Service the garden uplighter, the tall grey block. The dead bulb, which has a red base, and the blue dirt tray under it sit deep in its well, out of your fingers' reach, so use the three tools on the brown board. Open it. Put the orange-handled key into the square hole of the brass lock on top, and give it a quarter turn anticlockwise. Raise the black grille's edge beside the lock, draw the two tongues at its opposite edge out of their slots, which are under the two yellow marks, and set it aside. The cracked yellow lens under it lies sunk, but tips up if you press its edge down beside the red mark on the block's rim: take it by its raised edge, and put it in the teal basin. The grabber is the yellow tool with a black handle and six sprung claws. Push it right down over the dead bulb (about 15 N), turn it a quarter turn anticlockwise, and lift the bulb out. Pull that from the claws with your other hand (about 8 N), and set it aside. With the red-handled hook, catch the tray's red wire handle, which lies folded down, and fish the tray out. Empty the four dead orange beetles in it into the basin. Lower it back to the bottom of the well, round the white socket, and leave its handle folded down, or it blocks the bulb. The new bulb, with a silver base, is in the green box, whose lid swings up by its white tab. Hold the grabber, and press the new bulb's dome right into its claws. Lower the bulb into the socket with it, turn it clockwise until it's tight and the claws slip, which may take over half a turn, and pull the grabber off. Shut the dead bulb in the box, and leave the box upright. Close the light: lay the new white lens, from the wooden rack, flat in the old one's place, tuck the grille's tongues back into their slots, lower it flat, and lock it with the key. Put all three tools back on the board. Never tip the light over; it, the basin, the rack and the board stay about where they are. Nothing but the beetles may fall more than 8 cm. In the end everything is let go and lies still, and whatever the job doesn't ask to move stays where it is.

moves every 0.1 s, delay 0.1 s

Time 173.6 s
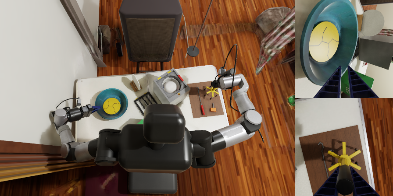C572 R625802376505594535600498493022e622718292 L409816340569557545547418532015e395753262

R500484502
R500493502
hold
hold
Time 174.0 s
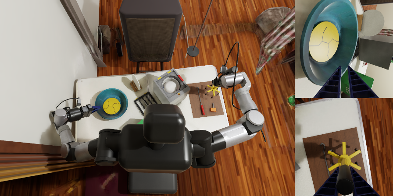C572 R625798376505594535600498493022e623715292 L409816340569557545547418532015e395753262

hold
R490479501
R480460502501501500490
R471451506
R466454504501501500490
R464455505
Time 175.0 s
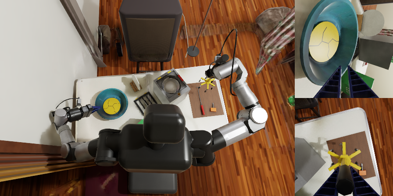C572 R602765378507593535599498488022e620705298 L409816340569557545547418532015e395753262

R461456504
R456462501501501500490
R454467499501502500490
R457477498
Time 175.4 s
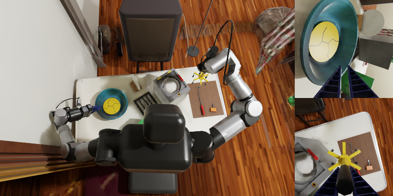C572 R585749379508593536599498484022e613701308 L409816340569557545547418532015e395753262

R463485497
R466490496500501499490e484484511
R478493498e490482504
R478495498
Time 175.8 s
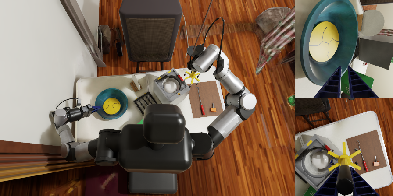C572 R569742379509593536599497484022e604697315 L409816340569557545547418532015e395753262

R471496496
R463496495500500500490
R478497497e489486504
R478499497e489484502
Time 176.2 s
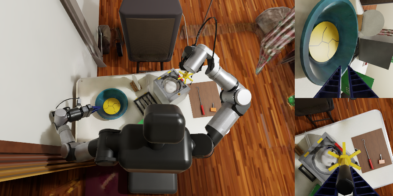C572 R557741377508593535599498483022e598694319 L409816340569557545547418532015e395753262

R473499496
R468501495500500501490
R477501496
R484506498e490489501
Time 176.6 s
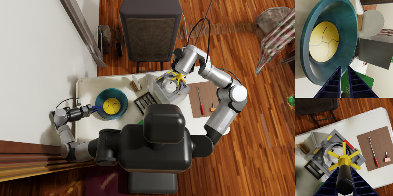C572 R547741376508593536598498481022e593690321 L409816340569557545547418532015e395753262

R487509499e493488499
R491508499
R491507498
R492506499500500500490
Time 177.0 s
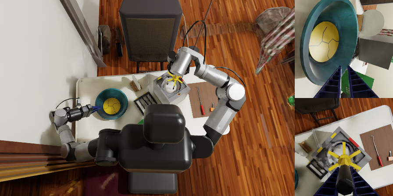C572 R542745375508593535598498481022e590688322 L409816340569557545547418532015e395753262

R494505500e496492499
R495505500e497490498
R497503501
R496504500500501501490
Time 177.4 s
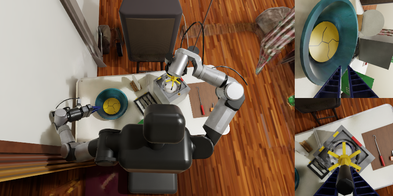C572 R540747375509593535598498481022e589686322 L409816340569557545547418532015e395753262

R494504499
R496503499
R498502500e498495499
Re498495499
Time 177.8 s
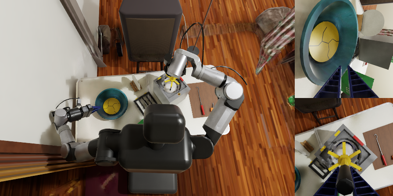C572 R538748375508593535598499480022e588686322 L409816340569557545547418532015e395753262

hold
hold
hold
R501510502
R501521502
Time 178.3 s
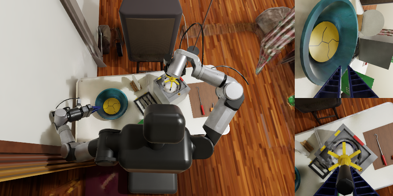C572 R538748375508593535598499480022e588686322 L409816340569557545547418532015e395753262

R502532500
R502536499
R501527498
R500525498
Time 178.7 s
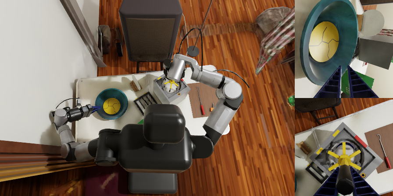C572 R539760376508593536598499480022e590690323 L409816340569557545547418532015e395753262

R499527500
R501521497
R500513498
R499512500
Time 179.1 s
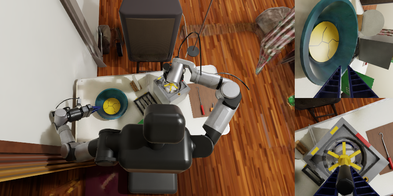C572 R539768376508593535598499480022e590694324 L409816340569557545547418532015e395753262

R500516499
R500516499
R499510498
R500511497
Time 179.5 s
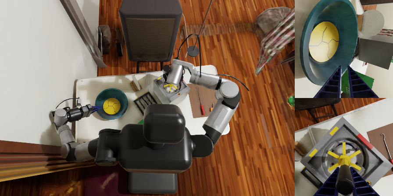C572 R539772376508593536598500480022e590696324 L409816340569557545547418532015e395753262

R500512497
R500513497
R500509497e498509502
R500508498e498509502
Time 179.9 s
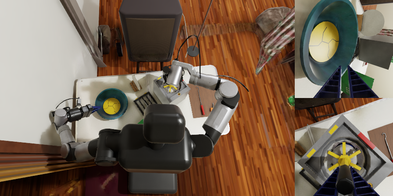C572 R539775376508593536598499480022e590698325 L409816340569557545547418532015e395753262

R499509498
R500510498
R500510498
R500508498
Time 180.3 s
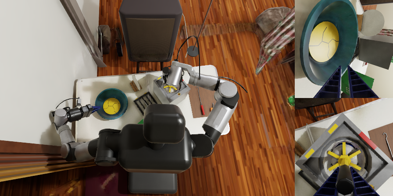C572 R539777376508593536598499480022e590699325 L409816340569557545547418532015e395753262

R500505497
R500504498
R500504498
R500504498
R500504498
R500504498
R500503498
R500503498
R500503498
R500503498
R500503498
R500503498
R500503498
R500503498
R500503498
R500503498
R499502498499492499490
R499502498499484499490
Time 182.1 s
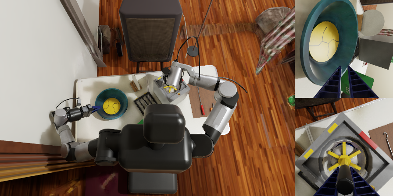C572 R539778376507593536598499483022e591700325 L409816340569557545547418532015e395753262

R500501498499482500490
R499501498499482500490
R499501498499482500490
R499501498499482500490
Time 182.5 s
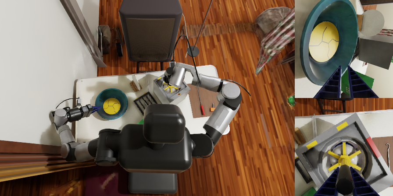C572 R539778376497593536599498513022e595700323 L409816340569557545547418532015e395753262

R500501498499482500490
R500501498499482500490
R500501498499482500490
R500501498499482500490e507508497
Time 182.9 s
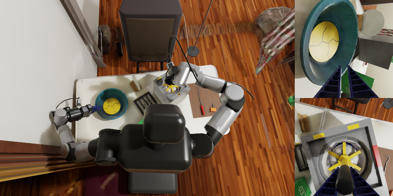C572 R538778376489594534593498538022e598700321 L409816340569557545547418532015e395753262

R500501499499482500490e507509497
R500501499499483500490
R501501499499483500490
R501501499499482500490
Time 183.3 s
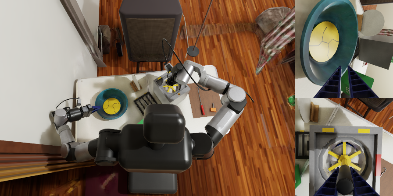C572 R538778376480594528578498562022e600703319 L409816340569557545547418532015e395753262

R501501499499483499490
R501500499499483499490
R501500499499482500490
R501499499499483500490
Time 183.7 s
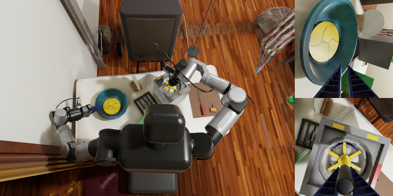C572 R538779375474594521558498581022e601703319 L409816340569557545547418532015e395753262

R501499499499483500490
R501498499499482499490
R501498499499482499490
R501498500500482500490e496509503
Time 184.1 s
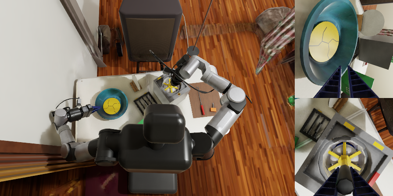C572 R537778375469595511530498595022e600705320 L409816340569557545547418532015e395753262

R501498500500483500490e495509504
R500498500499483500490
R500498500499482499490
R500498500499482499490
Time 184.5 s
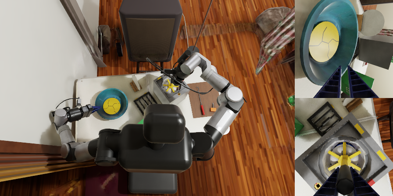C572 R538777374468595503506499600022e598707321 L409816340569557545547418532015e395753262

R501493500500490500490
R501488500
R500477500500502500490
R499468501500503500490
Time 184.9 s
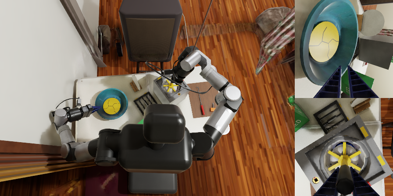C572 R538775374468595498494500600022e596706322 L409816340569557545547418532015e395753262

R499460502501505500490
R499455502501507500490e499486499
R498452501502506500490e497484499
R497453501501506501490
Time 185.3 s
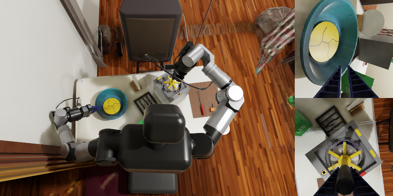C572 R538760374469595501503500600022e595700322 L409816340569557545547418532015e395753262

R498453501501506501490
R499453502502506501490
R498453502502506501490
R499452501501507500490
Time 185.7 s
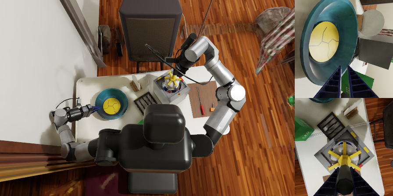C572 R537742374468595504512500599022e593693322 L409816340569557545547418532015e395753262

R498470501501504500490
R497488501e499490497
R499498500e501495498
R501497501
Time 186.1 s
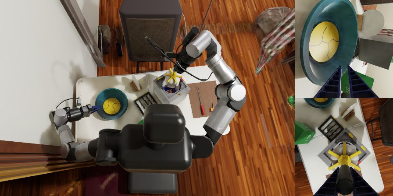C572 R536733374469595506517500599022e590687322 L409816340569557545547418532015e395753262

R501497501
R500497500
R500497500
R500497501
R500497501
R500497501
R500497500
R500497500
R500497500
R499484500501500502490 L511493507499498498500
R499470500501500504490 L522487513499497496500
R496474500503500511490 L527482516499494492540
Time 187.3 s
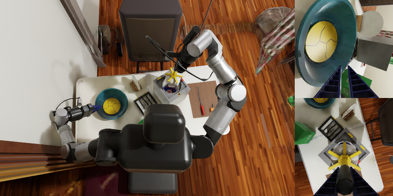C572 R537729374467594506517499599022e591686321 L412814341569556546544417535015e395753261

R494486500504501517490 L526480517498490489540
R499496499502501510490e520501489 L515488510499494493527
R495499497501501510490e518502489 L515486510499495493508
R489499497503501515490 L520481516497491490500
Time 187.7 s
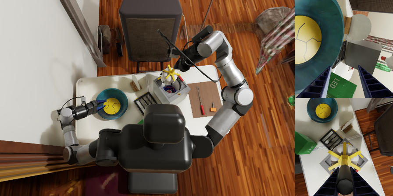C572 R535724373451587511518498598022e598687317 L421808346570549552529414542054e398755257

R495500498502501510490 L515486511499494493500
R491503495502500510490 L515486510499494493500
R483505495503500515490 L520481515497491489500
R490506495501500510490 L516485511499495492500
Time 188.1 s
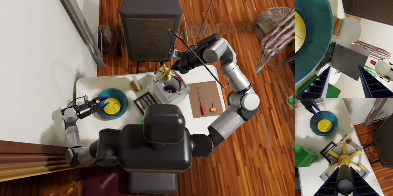C572 R529726372434574515520497598022e607692311 L429800353570541559509413549055e401758254

R487509494501500511490 L516486511499494493500
R478511493503501516490 L521481516497491490500
R486512493501500510490 L518486509499495493500
R485514492501500509490 L515487509499495493500
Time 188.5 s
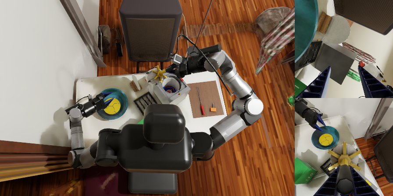C572 R523731370424562517521499598022e613698306 L436794357568535564495414552055e403760252

R477516494502501514490 L518485513497492491500
R481518491501500511490 L517486511498494493500
R481517492501500511490 L517486509499494493500
R478517493502500512490e504530496 L517486511498493492500
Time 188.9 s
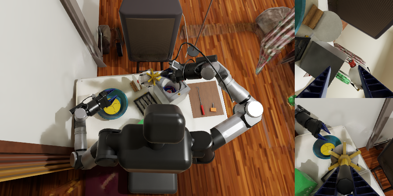C572 R515737369414547521522498597022e616706304 L442789362564530570479418554055e406761250

R479520491501500511490e502533497 L518486510498494492500
R487509494501500507490 L510491506499497496500
R490507496500500506490 L509493505500498497500
R489506498501500507490 L508492506499496496500
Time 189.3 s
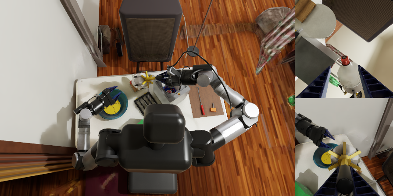C572 R509743366410538521523500597022e617715303 L447785365562527573470422554055e407763249

R489508496501500506490 L510492505499497496500
R491505497501500505490 L508494504500498497500
R492503497501500504490e497520498 L506495504500498498500
R493502498501500504490e497520498 L505495503500498498500
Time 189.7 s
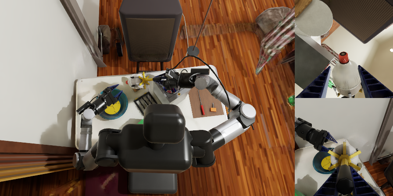C572 R505747366407531522523500597022e616721302 L450783367560525576463424554055e408763248

R494501498500500503490 L505495502
R496501499500500503490 L504497502499499499500
R495501499501500503490 L504497503499499498500
R495501499 L504496502500499499500
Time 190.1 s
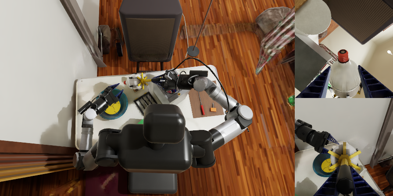C572 R503748365406527522523500597022e615726301 L452781368559525577460426554055e409763248

R496500499501500502490e496516498 L503497502
R497500499e496515498 L502498500
R499497500
R500497501
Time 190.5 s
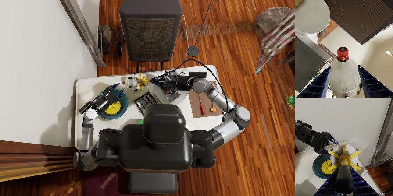C572 R502749364406525522523500597022e614731301 L452781368558524578459426554055e409763249

R500497501
R500497501
R500498501
R500498501
R500498500
R499497500
R499497500
R499497500
R499497501
R499497501
R499497500
R500498500
R500498501
R500498501 L505505510500501498500
L511510520501502498500
L513509520
L511506516
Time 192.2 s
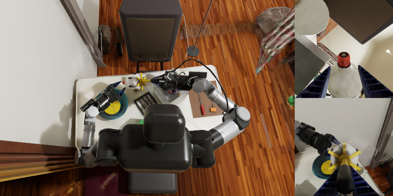C572 R502749365406525522523500597022e614731301 L456783374560523577459426554055e410766254

L510504514
Re497509499 L511504514
Re497509499 L507503508500500499460
L502501502500500499460
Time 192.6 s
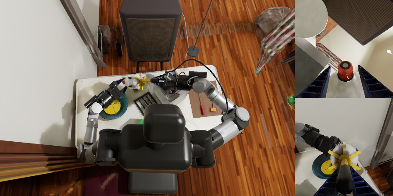C572 R502749365406525522523500597022e614732301 L459784378560523577459426554048e411767259

L500501500500500499460
L500501500500500499476
L500500500500500500476
L500500500500500500476
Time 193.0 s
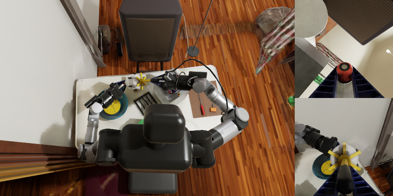C572 R502749365406525522523500597022e614733300 L460785378560522577459426553026e412768259

R504497499 L496503501
R508494498 L492506502
R510492498 L488509504
R510492498 L487509504
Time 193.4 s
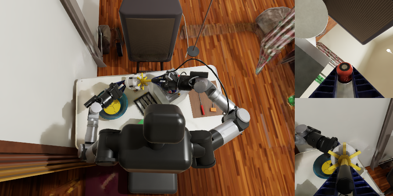C572 R504747364406525522523500597022e614732299 L458786379561522576459426554026e412768260

R509492498e503503494 L488508503
R507494497e501506495 L493506502
R505496497 L495503503
R503499498 L497501502
